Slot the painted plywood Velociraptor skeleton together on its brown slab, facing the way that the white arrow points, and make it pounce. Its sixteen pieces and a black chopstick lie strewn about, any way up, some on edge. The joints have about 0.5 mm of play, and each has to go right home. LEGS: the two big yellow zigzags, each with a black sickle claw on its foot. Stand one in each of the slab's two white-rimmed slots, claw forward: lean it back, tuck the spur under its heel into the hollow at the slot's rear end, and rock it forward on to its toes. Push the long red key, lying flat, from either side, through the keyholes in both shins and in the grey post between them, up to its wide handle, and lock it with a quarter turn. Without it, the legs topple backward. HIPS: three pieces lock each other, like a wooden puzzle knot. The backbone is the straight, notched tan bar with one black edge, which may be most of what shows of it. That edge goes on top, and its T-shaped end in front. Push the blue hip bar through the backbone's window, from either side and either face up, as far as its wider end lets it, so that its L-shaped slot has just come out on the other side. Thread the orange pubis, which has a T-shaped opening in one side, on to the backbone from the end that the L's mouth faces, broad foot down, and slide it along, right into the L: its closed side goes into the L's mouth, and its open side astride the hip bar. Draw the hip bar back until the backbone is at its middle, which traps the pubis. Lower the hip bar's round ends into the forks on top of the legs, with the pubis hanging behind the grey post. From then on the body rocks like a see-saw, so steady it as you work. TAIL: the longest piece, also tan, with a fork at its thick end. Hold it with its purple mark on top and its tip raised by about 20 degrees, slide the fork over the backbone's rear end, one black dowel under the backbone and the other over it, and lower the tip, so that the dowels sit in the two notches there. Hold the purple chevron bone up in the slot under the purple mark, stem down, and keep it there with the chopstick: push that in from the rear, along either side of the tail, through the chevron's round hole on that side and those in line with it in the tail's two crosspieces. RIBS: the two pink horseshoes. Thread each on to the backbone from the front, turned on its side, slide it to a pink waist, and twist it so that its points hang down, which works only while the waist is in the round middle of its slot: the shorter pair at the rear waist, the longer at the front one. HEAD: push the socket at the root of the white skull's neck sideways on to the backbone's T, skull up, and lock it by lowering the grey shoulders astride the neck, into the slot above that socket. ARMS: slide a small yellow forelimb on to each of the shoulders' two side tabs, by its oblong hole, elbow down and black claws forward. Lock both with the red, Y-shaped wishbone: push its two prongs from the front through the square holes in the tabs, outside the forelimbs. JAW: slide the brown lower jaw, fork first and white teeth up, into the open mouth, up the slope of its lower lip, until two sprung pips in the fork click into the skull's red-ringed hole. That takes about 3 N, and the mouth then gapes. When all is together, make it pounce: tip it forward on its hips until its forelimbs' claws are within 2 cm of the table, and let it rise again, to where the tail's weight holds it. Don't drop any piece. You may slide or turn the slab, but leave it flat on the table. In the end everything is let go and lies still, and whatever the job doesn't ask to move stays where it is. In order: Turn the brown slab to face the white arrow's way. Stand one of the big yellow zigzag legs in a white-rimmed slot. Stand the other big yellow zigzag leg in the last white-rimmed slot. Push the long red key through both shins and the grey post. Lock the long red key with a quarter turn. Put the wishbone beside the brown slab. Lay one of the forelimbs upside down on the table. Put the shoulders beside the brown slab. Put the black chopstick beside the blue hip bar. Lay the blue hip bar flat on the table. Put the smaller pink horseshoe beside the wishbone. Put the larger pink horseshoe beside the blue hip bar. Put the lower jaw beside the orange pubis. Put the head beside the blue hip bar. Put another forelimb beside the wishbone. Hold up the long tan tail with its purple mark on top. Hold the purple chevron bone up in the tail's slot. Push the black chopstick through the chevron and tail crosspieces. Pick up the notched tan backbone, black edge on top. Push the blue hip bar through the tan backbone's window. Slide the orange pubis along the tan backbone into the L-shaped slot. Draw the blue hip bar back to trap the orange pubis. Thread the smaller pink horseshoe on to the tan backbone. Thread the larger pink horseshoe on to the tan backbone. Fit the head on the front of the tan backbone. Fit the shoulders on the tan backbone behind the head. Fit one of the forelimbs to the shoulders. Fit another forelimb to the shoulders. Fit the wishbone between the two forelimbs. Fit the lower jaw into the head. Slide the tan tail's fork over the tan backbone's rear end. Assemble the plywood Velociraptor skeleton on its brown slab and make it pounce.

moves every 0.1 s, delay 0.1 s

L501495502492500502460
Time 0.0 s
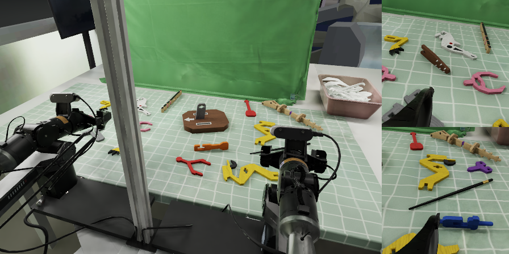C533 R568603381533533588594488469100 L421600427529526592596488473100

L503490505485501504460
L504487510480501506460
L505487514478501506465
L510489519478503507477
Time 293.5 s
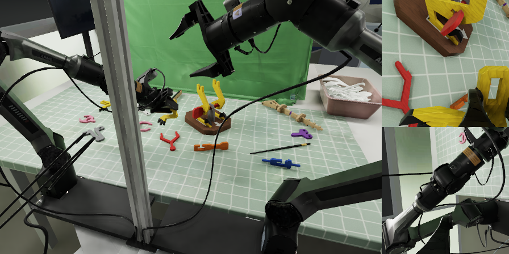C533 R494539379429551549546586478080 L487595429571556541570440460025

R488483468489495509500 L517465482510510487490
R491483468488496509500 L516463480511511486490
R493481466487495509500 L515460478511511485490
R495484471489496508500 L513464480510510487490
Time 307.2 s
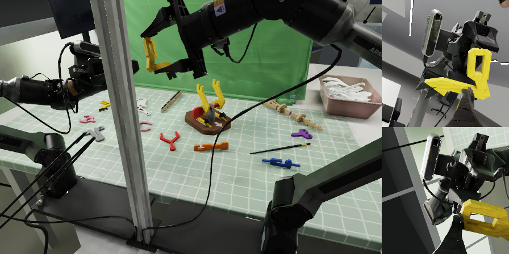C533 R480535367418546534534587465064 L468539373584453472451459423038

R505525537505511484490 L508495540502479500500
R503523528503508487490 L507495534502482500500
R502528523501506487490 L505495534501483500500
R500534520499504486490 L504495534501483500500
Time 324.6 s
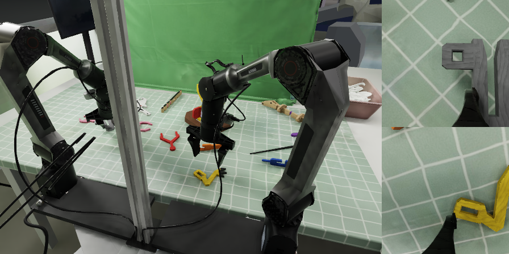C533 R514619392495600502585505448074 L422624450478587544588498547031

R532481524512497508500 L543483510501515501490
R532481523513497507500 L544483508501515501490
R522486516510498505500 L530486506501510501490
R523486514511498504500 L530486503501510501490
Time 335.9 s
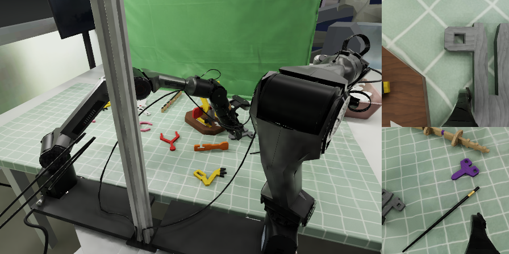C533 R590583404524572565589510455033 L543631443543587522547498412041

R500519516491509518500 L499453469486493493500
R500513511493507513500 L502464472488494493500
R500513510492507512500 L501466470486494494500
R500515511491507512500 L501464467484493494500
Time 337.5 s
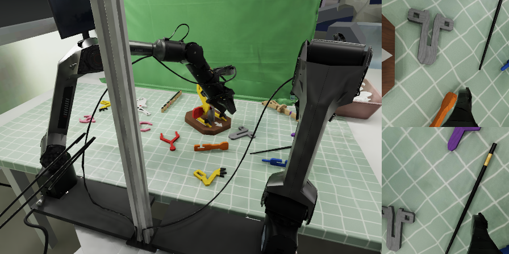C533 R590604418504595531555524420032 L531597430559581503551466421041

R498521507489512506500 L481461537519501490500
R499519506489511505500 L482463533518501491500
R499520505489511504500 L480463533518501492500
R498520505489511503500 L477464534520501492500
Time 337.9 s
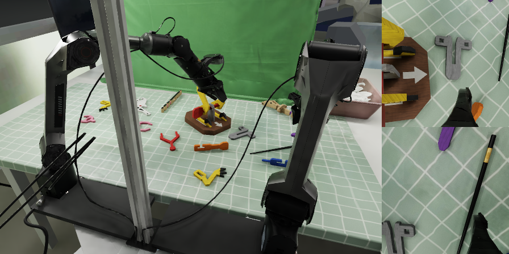C533 R590611421501598521543518412032 L525591440564576514547476415041

R498520505489511503500 L477465533520500493500
R498520504489511502500 L474465532519499494500
R498520503489511501500 L471465531517498495500
R498520503488512501500 L468466531517497495500
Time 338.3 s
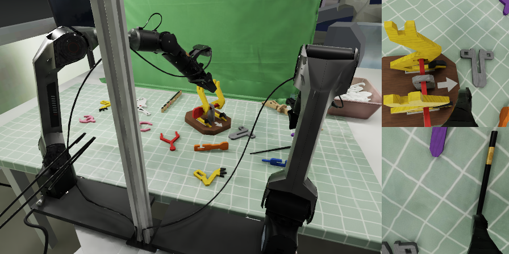C533 R589618424501599511532510406032 L516585449566570526546489412041

R499514501491509501500 L477471524513497495500
R499507498494505501500 L475473522511496496500
R499501497497501500500 L471474522510495497500
R500499497 L464473524511494497500
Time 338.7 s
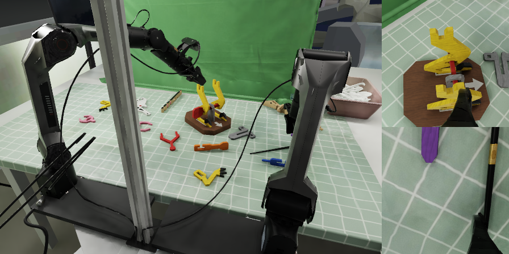C533 R588623425501600503523503403032 L508581456566567535548498412041

R500499497 L473474520510495497500
R500499497 L472476518509495497500
R500499498 L467477518508494497500
L460477520508492497500
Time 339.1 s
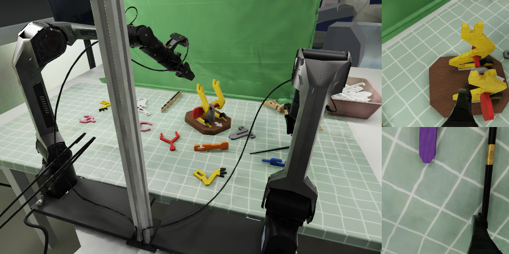C533 R589622424501600502524502403032 L497579462563565542552504415041

L471477516507494497500
L471478513506493497500
L466480513505492497500
L459481513505491497500
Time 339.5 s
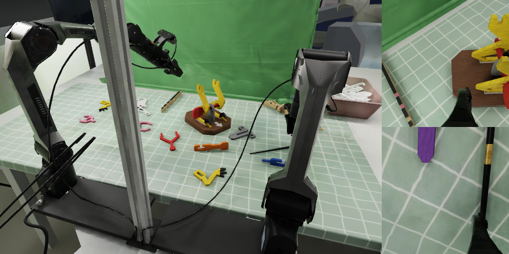C533 R589622424501600502524501403032 L487577466560564548558508419041

L469481511505493497500
L469482508504492497500
L465483507503491497500
L457484507502489497500
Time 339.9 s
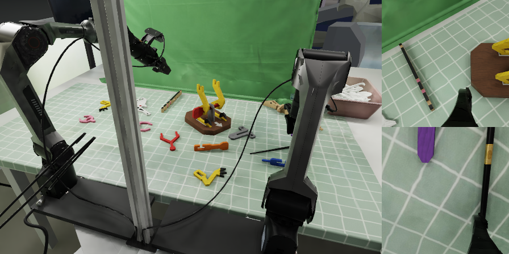C533 R589622424501600501524501403032 L475576469555564554564509424041

L467485506502492497500
L468487503501492497500
L464488501501491497500
L457488500501489497500
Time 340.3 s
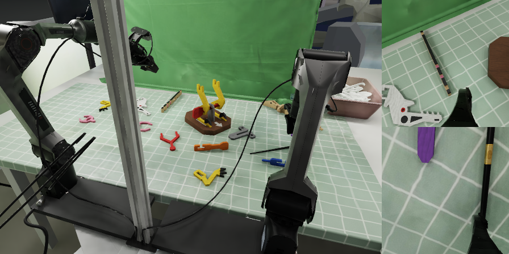C533 R589622424501600501524501403032 L463576471550564558571508430041

L469487499501492498500
L469488497501491498500
L465490495501490498500
L457491494501488497500
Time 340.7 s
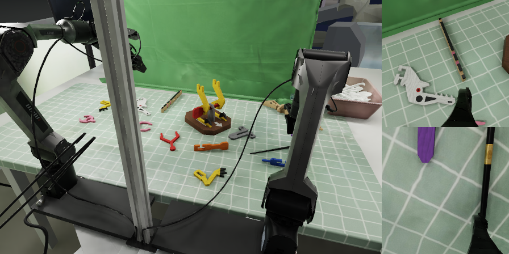C533 R589622424501600501524501403032 L452576470544565562578506438041

L468490496502491498500
L469490494502491498500
L466491491501490498500
L459493489501487497500
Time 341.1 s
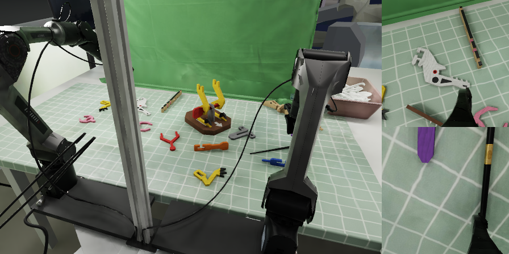C533 R589622424501600501524501403032 L440577469537566565585505447041

L470492492502491497500
L471493489502490497500
L469494486501489497500
L465494483501487497500
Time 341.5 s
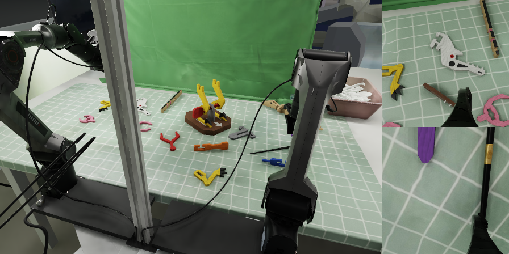C533 R589622424501600501524501403032 L429578465530567568590503457042

L473493487501490498500
L478494488502491498500
L481494488502492497500
L483494489502492497500
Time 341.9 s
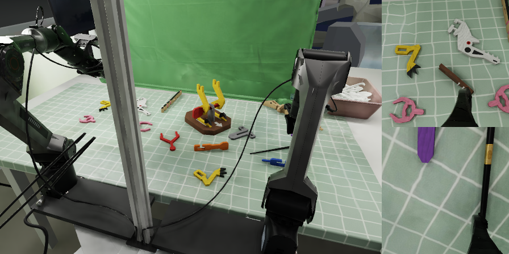C533 R589622424501600501524501403032 L419579460523569569594501467042

L486493490503493498500
L489493492503495499500
L490492494503495499500
L491492495503496499500
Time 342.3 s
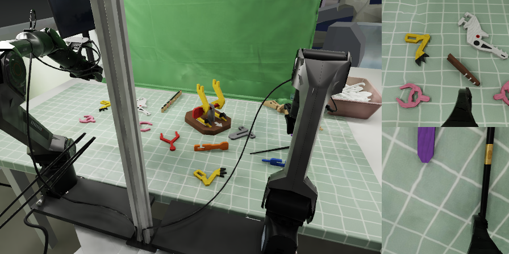C533 R589622424501600501524501403032 L415580457519569570597500474042

L492491496503496499500
L493492496503496499500
L493492495503496499500
L495491497503497499500
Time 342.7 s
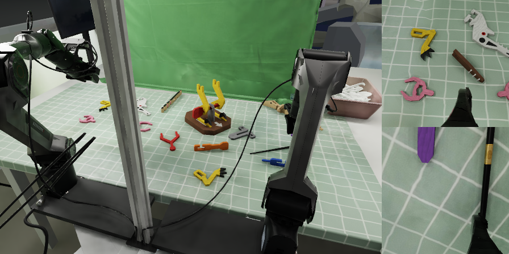C533 R589622424501600501524501403032 L412581455517569570597499478042

L497491499503498499500
L499490500504499499500
L500490500504500499500
L500490501504500500500
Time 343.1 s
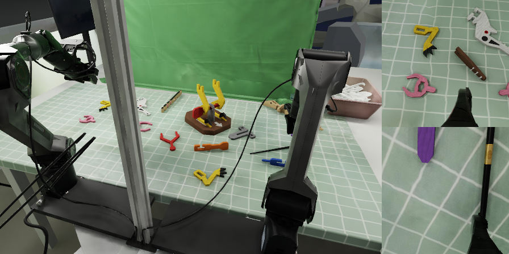C533 R589622424501600501524501403032 L411581455516569570598498479042

L500490501504500500500
L500491501503499500500
L500492501
L499494502
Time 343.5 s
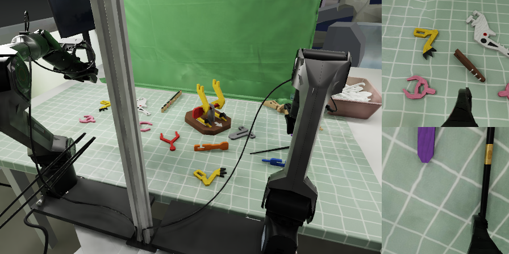C533 R589622424501600501524501403032 L411580454516568572598499479042

L499496502
L499498501
hold
hold
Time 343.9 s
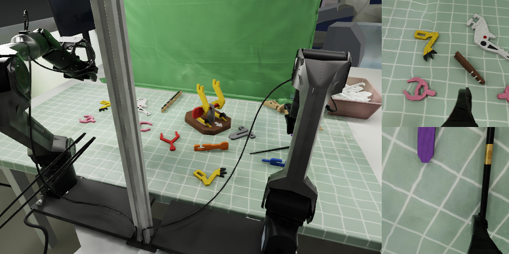C533 R589622424501600501524501403032 L411579455516567572598498480042

R500510500
R500518500
R499518499
R499519499
R499518499
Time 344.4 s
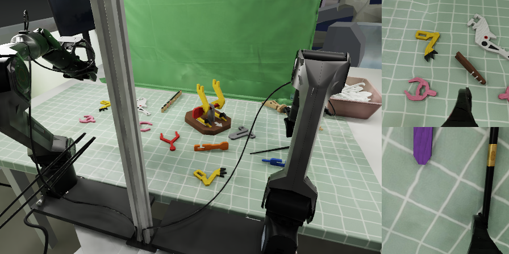C533 R589626424501600501524501403032 L411579455516567572598499480042

R500517499
R500516499
R500512499
R500510499
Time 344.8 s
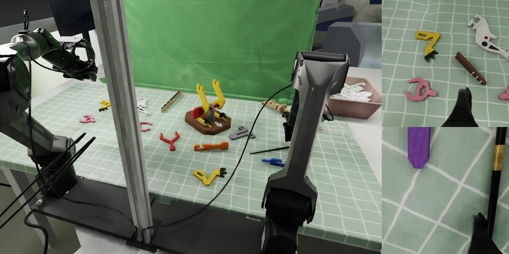C533 R589631424501600501524501403032 L411579455516567572598499480042

R499510499
R499511499
R499512499
R500509499
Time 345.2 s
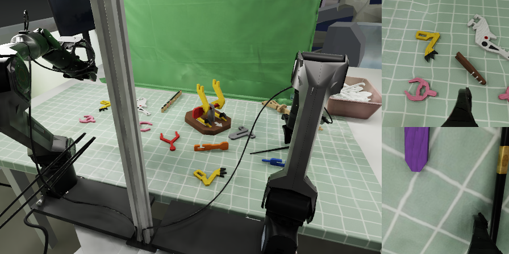C533 R589633424501600501524501403032 L411579455516567572598499480042

R500506499
R499504499
R499503498
R500503498
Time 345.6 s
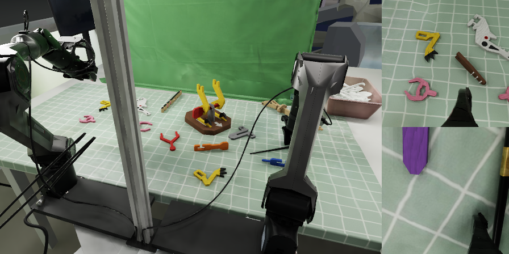C533 R589634424501600501524501403032 L411579455516567572598499480042

R500503499
hold
hold
hold
R500501499500501500469
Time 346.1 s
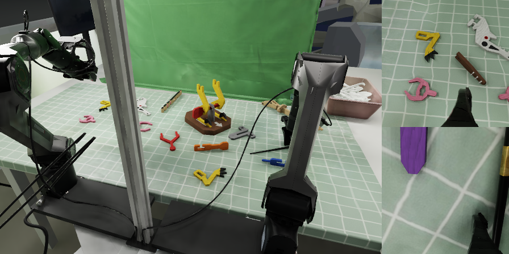C533 R589635424501600501524501403032 L411579455516567572598499480042

R500501499500501500469
R499501499500500500483
R499501498
R499502498
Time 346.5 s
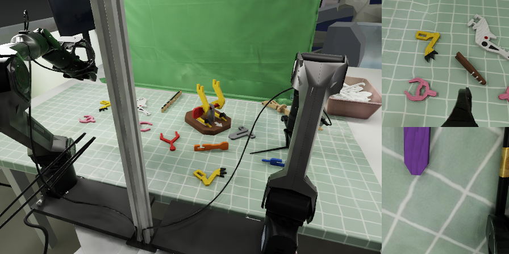C533 R589635424501600502523502403005 L411579455516567572598499480042

R499501498
R499501498
R499501498
R499501498
R499501498
R499501498
R499501498
R499501498
R499501498
R499488499
R500475500501500500496
R503474496501506500496
R508474495502513500496
R512480493503519500496
R515485490502523499496
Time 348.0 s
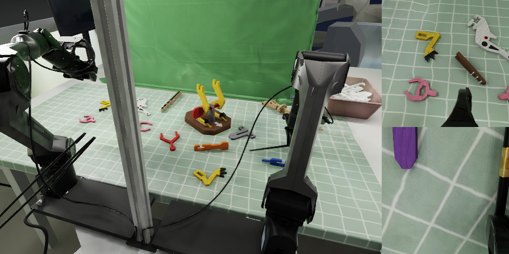C533 R588631422500600500517500401005 L411579455516567572598499480042

R515488487502525499496
R514490486502525499496
R514490486502525499496
R515490487503525499496
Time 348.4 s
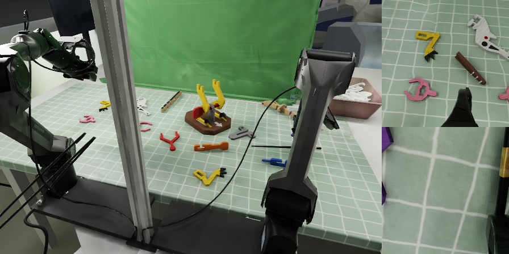C533 R591630416500600499491499400005 L411579455516567572598499480042

R515490488503525499496
R515490488503525499496
R514490489503525498496
R514490488503525498496
